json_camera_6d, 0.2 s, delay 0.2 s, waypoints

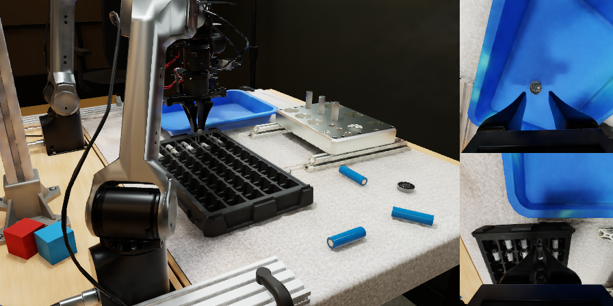R -75 -63 934, 1 91 41, 87 -21 44, 11. L -94 -144 1152, 1 91 41, 84 22 -50, 40. Camera 375, 0 -92 -40
{"right": {"position": [-0.075, -0.063, 0.934], "rotation": [-0.485, -0.359, 0.798, 0.874, -0.209, 0.438], "gripper": 0.011}, "left": {"position": [-0.094, -0.144, 1.152], "rotation": [0.548, -0.347, 0.761, 0.836, 0.218, -0.503], "gripper": 0.040}}

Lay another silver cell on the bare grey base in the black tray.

{"right": {"position": [-0.072, -0.062, 0.933], "rotation": [-0.497, -0.355, 0.792, 0.868, -0.215, 0.448], "gripper": 0.005}, "left": {"position": [-0.095, -0.146, 1.157], "rotation": [0.539, -0.357, 0.763, 0.843, 0.219, -0.492], "gripper": 0.041}}
